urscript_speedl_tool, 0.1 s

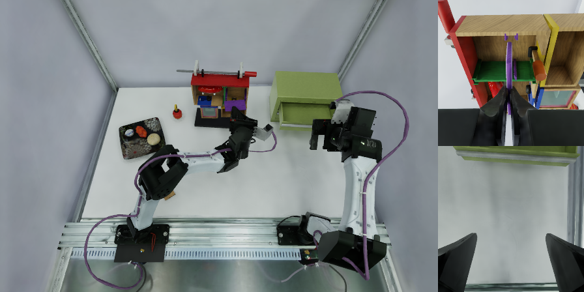R 360 705 441, 1 71 71, 100 0 -1, 90. L 56 718 591, 15 1 99, -1 100 -1, 5. Camera 951, -1 86 51, 100 1 0

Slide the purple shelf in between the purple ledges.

speedl(in_tool([0.000, 0.000, 0.000, 0.00, 0.00, 0.00]), a=5) # right
rq_move(0) # right
speedl(in_tool([-0.001, -0.003, 0.012, 0.00, 0.00, 0.00]), a=5) # left
rq_move(255) # left
